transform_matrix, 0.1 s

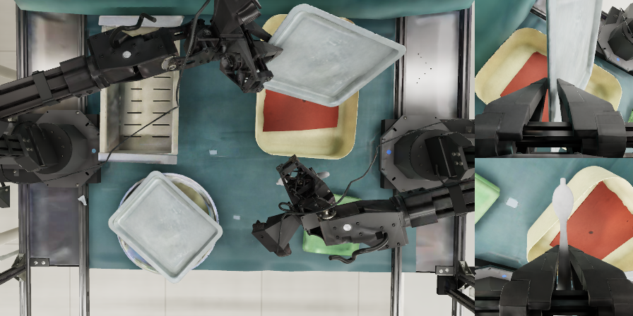R -56 -130 193, 24 4 -97, 76 62 22, 6. L 189 -61 298, 21 -81 -55, -87 -40 27, 7. Camera 3 -3 859, -2 1 -100, 2 -100 -1
right matrix: -0.608 0.755 0.244 -0.056 0.784 0.619 0.039 -0.130 -0.122 0.216 -0.969 0.193; gripper: 0.006
left matrix: 0.437 -0.875 0.209 0.189 -0.422 -0.405 -0.811 -0.061 0.794 0.266 -0.546 0.298; gripper: 0.007

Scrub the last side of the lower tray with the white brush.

right matrix: -0.326 0.793 0.515 -0.010 0.945 0.287 0.158 -0.137 -0.023 0.538 -0.842 0.234; gripper: 0.000
left matrix: 0.437 -0.875 0.210 0.189 -0.420 -0.405 -0.812 -0.061 0.795 0.266 -0.545 0.298; gripper: 0.000
